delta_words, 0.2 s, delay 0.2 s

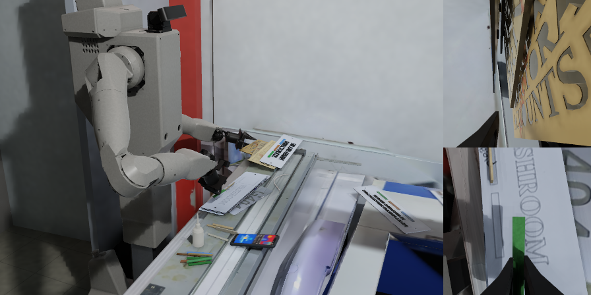R -15 830 1744, 24 84 48, 82 9 -57, 10. L 176 863 2446, 96 26 9, -26 97 -2, 34. Camera 896, 0 34 94, 100 0 0

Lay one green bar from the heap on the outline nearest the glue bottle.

R right 1 away 27 ccw 4 close 10 L right 0 tipaway 0 close 1
